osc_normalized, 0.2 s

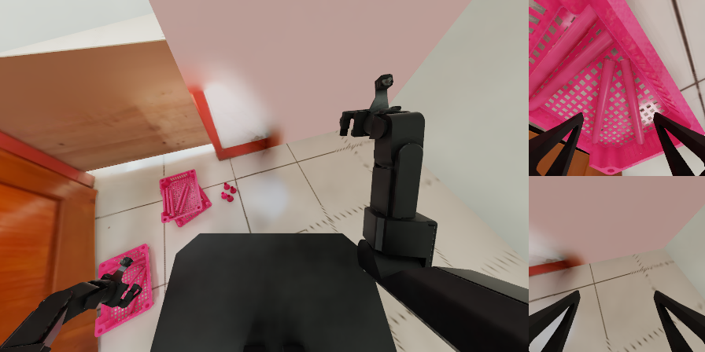R 607 -273 456, 83 -9 -55, -2 -99 14, 99. L 131 560 38, 0 0 -100, -26 -97 0, 94. Base. Camera 220 25 770, 50 0 -87, 0 -100 0

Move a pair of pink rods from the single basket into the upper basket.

[0.000, 0.000, 0.000, 0.000, 0.000, 0.000, -0.99, 0.005, 0.003, -0.046, 0.000, 0.000, 0.000, -0.87, 0.000, 0.000, 0.000]
